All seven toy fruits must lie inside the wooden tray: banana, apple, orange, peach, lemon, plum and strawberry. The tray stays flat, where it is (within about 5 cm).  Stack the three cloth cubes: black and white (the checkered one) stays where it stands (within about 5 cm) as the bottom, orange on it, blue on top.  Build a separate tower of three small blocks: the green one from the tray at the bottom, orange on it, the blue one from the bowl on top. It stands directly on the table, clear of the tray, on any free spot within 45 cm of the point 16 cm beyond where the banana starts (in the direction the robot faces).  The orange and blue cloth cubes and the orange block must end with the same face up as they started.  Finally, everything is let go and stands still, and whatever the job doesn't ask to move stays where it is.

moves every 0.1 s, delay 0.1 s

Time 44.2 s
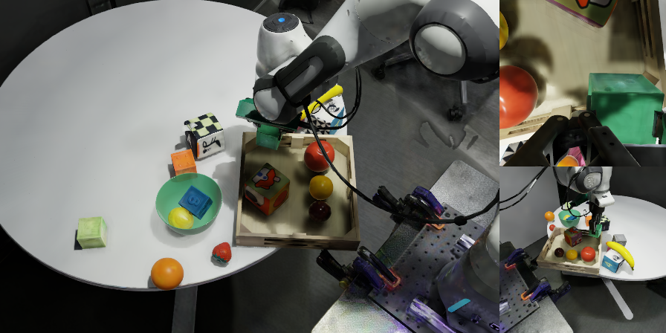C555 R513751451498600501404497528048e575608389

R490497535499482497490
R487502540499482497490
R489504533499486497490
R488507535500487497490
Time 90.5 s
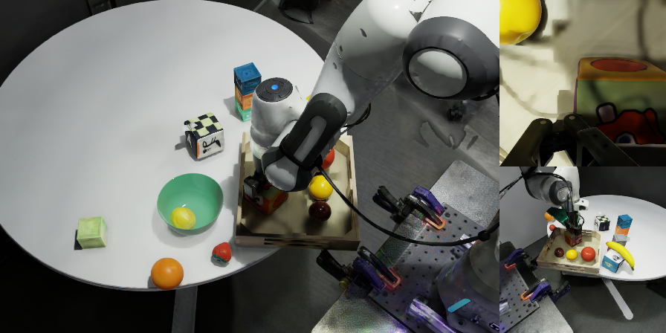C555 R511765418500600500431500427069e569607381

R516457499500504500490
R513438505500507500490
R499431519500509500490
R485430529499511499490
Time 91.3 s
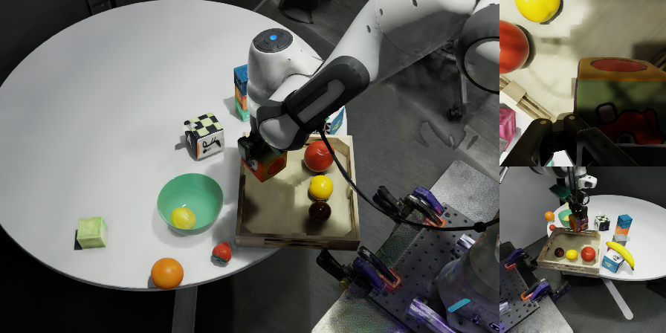C555 R508740428499600502423500436069e580598374

R467499530497505499490
R465502532497505498490
R460502536497505498490
R464502532497505498490
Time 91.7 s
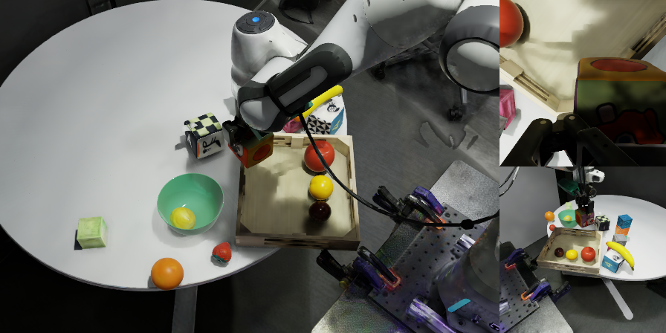C555 R500737435499600502420500440069e577601377

R463502533498504499490
R461502534498504499490
R459501537497505499490
R464502532497504499490
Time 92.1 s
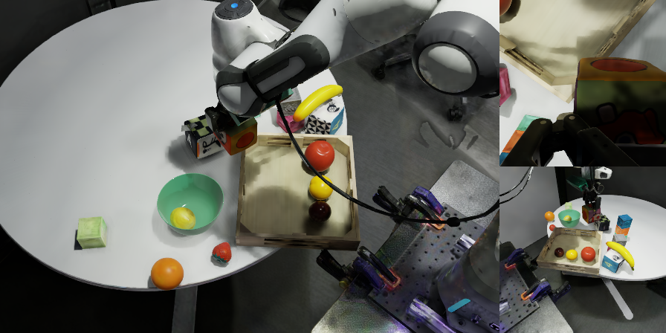C555 R491736443499600502418500443069e571606381

R463504533497504499490
R462506534497504499490
R461507535497505499490
R464507533497504499490
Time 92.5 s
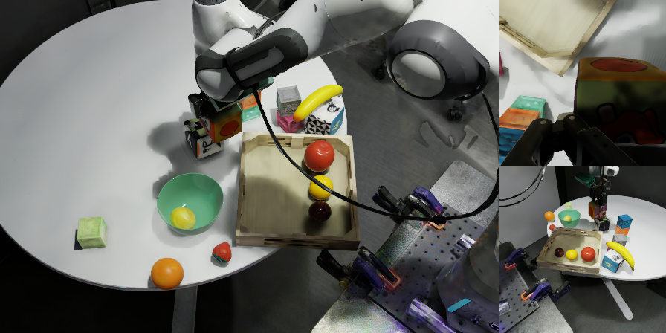C555 R482735451499600502415501447069e566613385

R469512528497505499490
R474516523497505499490
R479517519497505500490
R482516516497504500490
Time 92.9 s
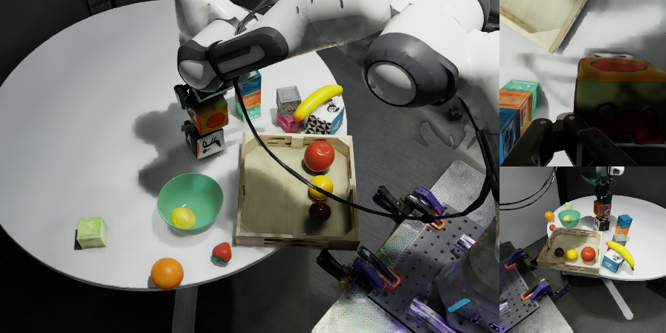C555 R474737458500600502413501450069e561621389

R486513514497504500490
R490512510497503499490
R494512506497502499490
R497512503497501500490
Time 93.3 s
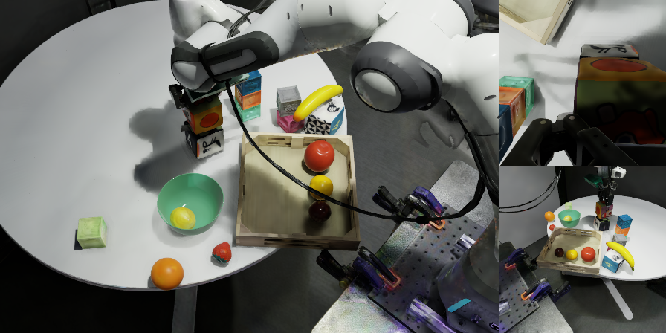C555 R471740460500600502412501453069e558626391

R499513502497501500490
R499511502
R498509503
R498506503
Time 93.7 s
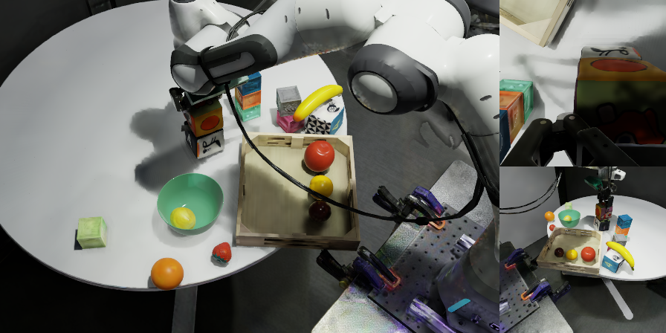C555 R472742460501600502412501453069e557627391

R497505504
R497504504
R497504504
R497504504
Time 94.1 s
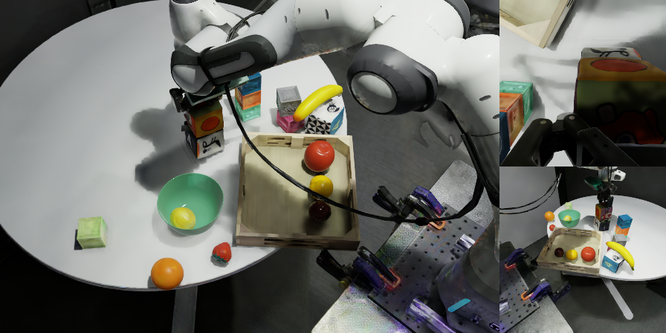C555 R472743460500600501411501454069e557627391

R497503503
R497502501
R498501499
R499499497
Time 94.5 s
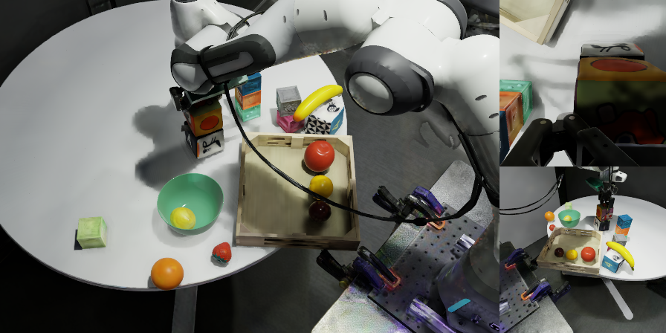C555 R471744462500600501411500455069e557629392

R500498497
R501498498
R502499499
R502499499
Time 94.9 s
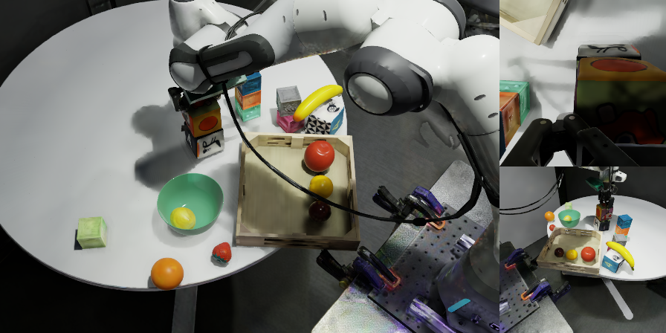C555 R471744461500600500411500454069e557629393

R502499499
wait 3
R502501499
R502503498
R502504498
R502506498
R502507498
R502507499
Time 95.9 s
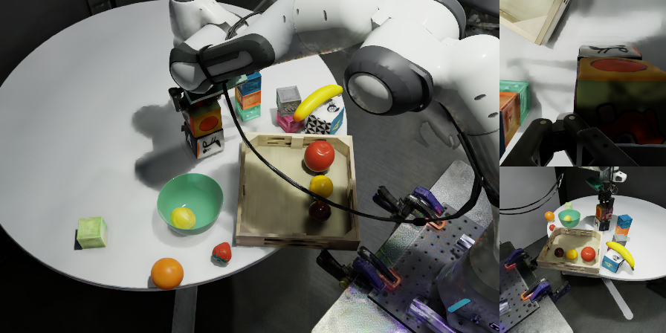C555 R471744461500600500411500454069e557629393

R502507499
R501506499
R501505500501500500519
R501505500501500500519
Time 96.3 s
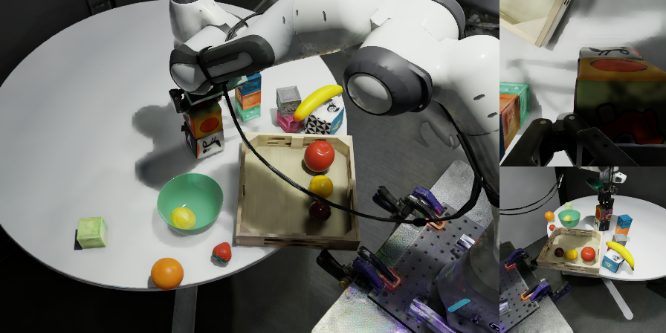C555 R471745461500600499411500454069e557630393

R500504500501500500519
R500504500501500500512
R500503501
R499502501
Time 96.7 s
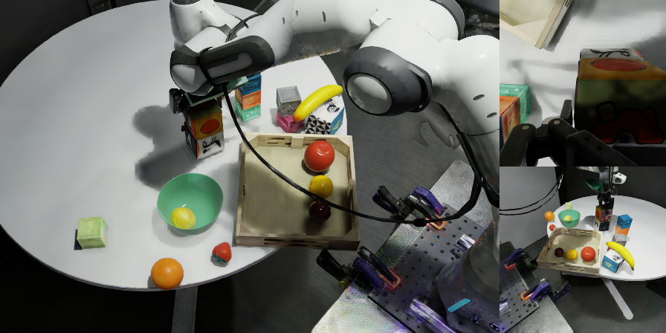C555 R472746460501600499411500454087e557630393

hold
hold
hold
hold
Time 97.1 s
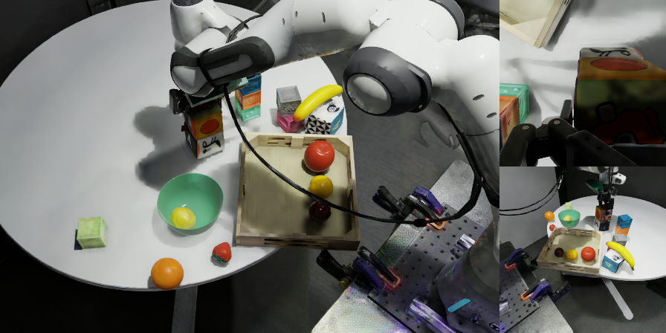C555 R471746461500600500411500454087e557630393

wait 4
R505490498
R509479495
R512468495500508500500
R514458496500516500500
R520455497500523499500
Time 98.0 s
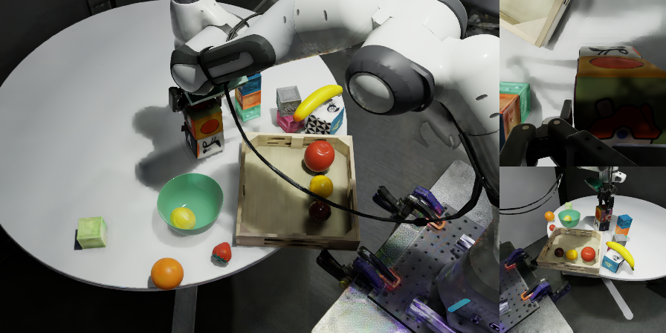C555 R471743461499600501410500456087e557628392

R526456496499526499500
R535463495497528499500
R542469496497529499500
R549477498497528499493
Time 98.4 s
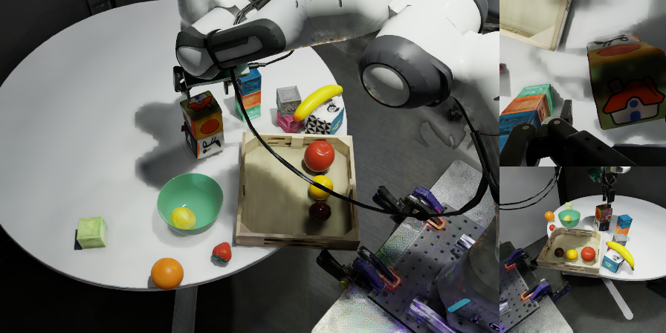C555 R477732464499600503403500478087e561621389

R553483499497527499493
R544488496497522500495
R543491497497521501500
R543494498498522502500
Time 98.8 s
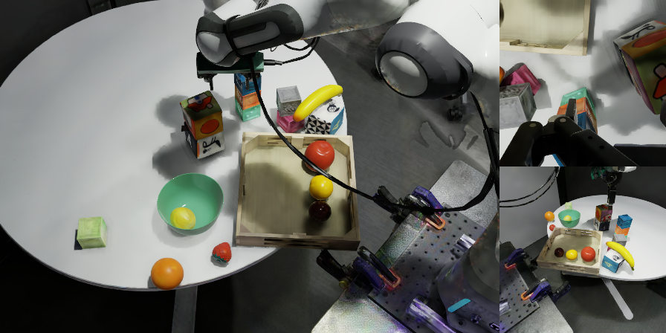C555 R490729467501600502400501501080e566614387

R538495499498520502500
R541495500498521502494
R543495501498522502494
R536494500499519502500
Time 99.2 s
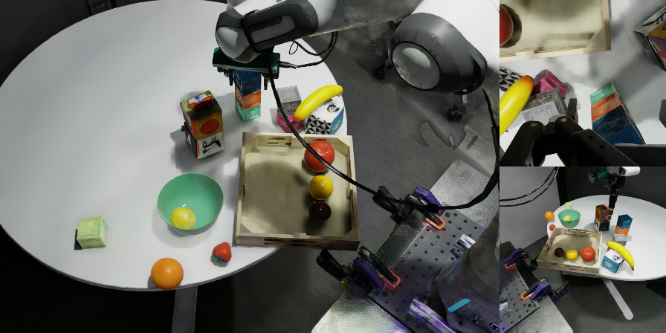C555 R502729469502600501402501519076e570610386

R539494501499520502500
R540494502499522502500
R534494500499520502500
R537494501499521502494
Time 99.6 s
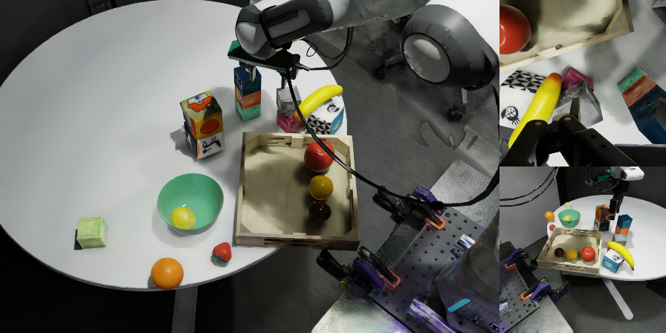C555 R514730472502600502407501537074e574607386

R539494502499522503494
R534494501498519503500
R537494502498520503500
R537494503499521503500
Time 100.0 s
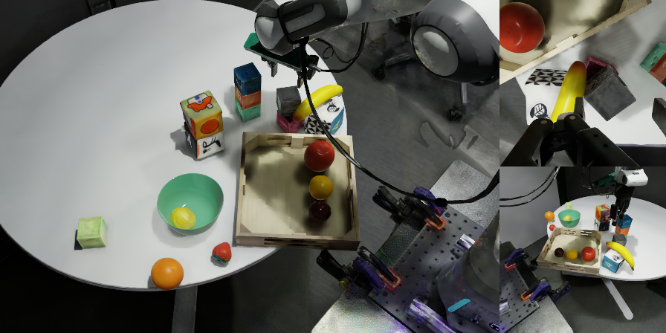C555 R525730475502600501415501553068e577605386

R533494502499519503500
R530494501499518502495
R525494500499516502495
R521494500499515503500
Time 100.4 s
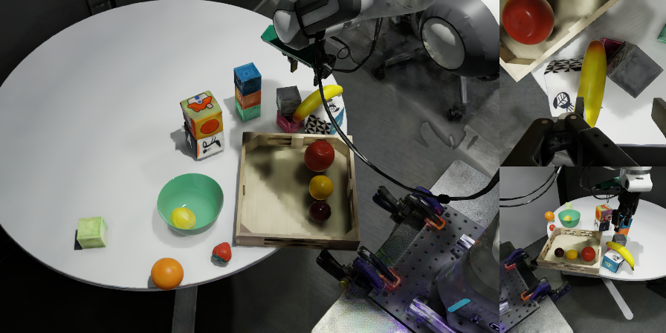C555 R536731478503600501426501567065e580604386

R517494499499513503500
R514494498499511503500
R509494497499508503500
R506493497499507503500
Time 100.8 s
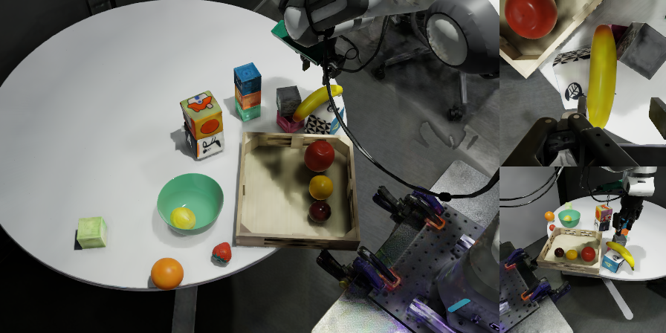C555 R542731479502600501433501574063e581603386

R506493497499507503500
R506493498500507502500
R507493498500507502500
R508494498499507502500
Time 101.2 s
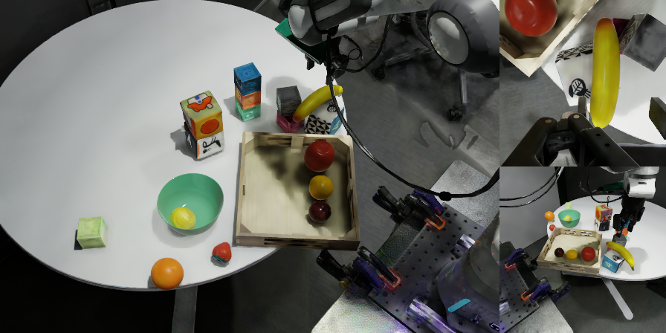C555 R544731479502600501436501577063e582603386

R506493497499506502500
R503493497499505503500
R500493496499504503500
R498493495499503503500
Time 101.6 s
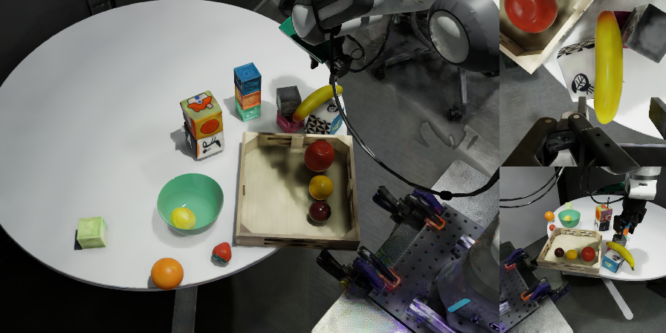C555 R546731480502600501439501579063e582602386

R498493495499503502500
R498493495499503502500
R498493496499502502500
R498495496
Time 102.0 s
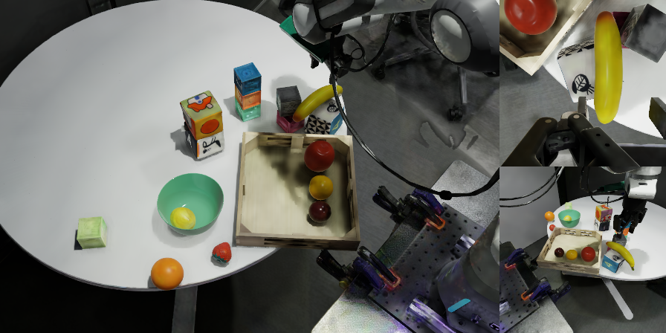C555 R546730480502600501440500580063e583602386

R499497496
R499500497
R500501498
hold
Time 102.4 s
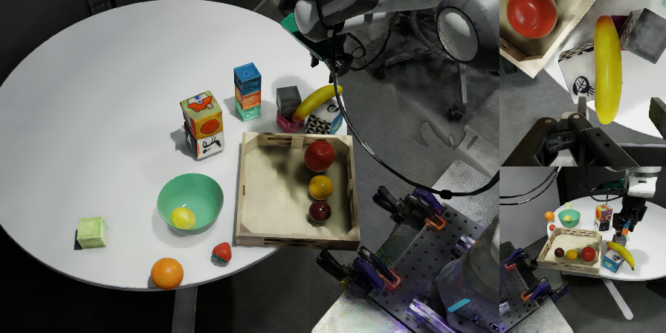C555 R546729479500600500441500580063e584601385

hold
hold
hold
hold
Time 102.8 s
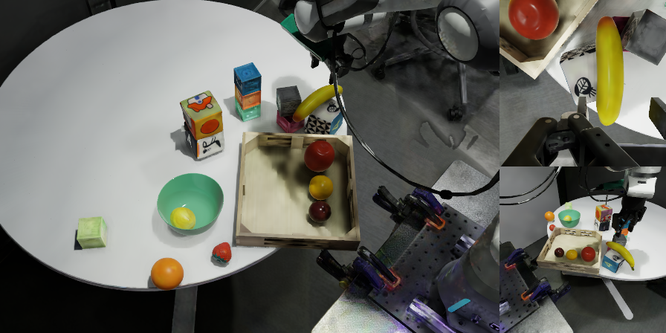C555 R546729478500600500441500580063e584601385

hold
R499510506
R499520509501498500500
R501535511501496500500
R502545514501494500500
R502547516502493500500
R501544515502495499500
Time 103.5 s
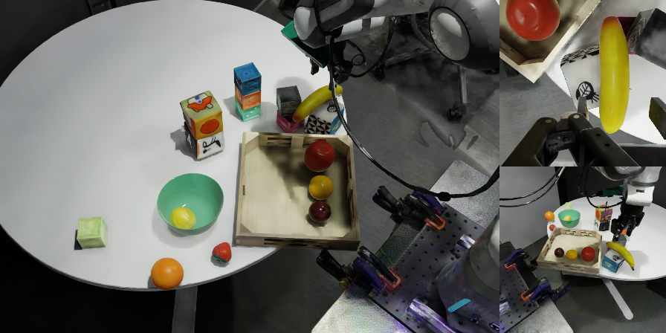C555 R547736478500600498440501580063e582603388

R499537515502496500500
R497531514502496500500
R496525513503496500500
R497521513503497500500
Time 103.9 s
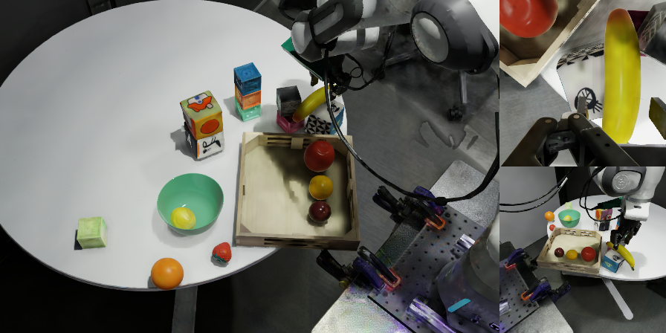C555 R547746479501600498439502579063e579608392

R497518511503497500500
R498517511503497501500
R499516510502497501500
R499514510502497501500
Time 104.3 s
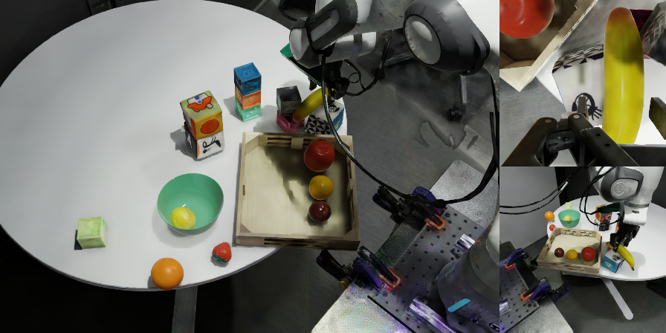C555 R547750479501600498439502579063e578610394

R500512510502497500500
R499510510503497500500
R498509510503497500500
R498509510503497500500
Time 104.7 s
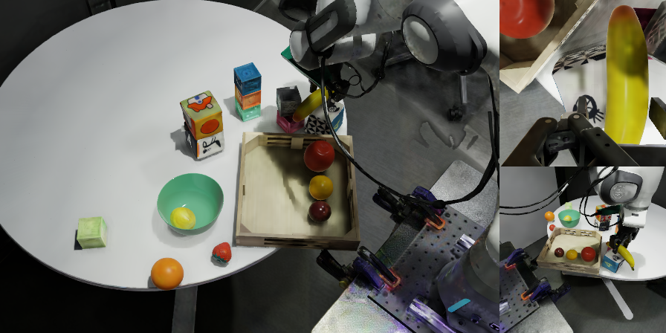C555 R547751479500600498439502579063e577611395

R499508509503497500500
R499508509503497500500
R499507509503497500500
R499507508502497500500
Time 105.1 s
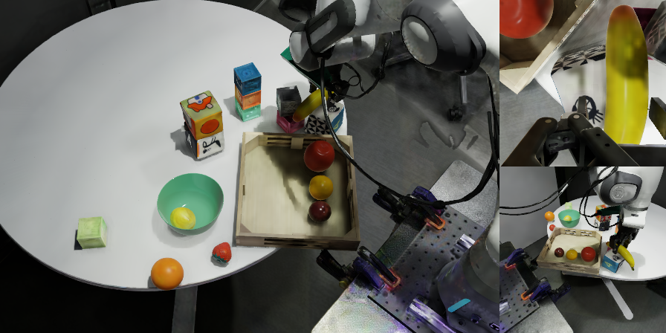C555 R547752479500600498438502579063e577611395

R499507507502497500460
R500505505501498500460
R500503503501499500460
R500500502500499500460
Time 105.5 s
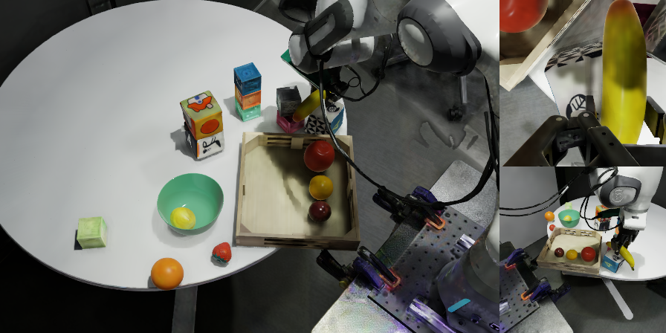C555 R547754481500600500437500577044e576612396

R500499500500500500460
R500498499500500500465
R501499499500500500465
R501499499500500500465
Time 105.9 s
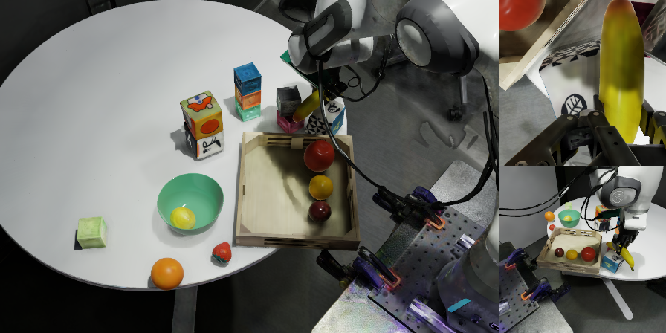C555 R547754481500600500436500577035e576612396

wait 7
R503488494
R505476490
R501456484500497497490
R497438477500495494490
R489440466499494492490
R483448458499495492490
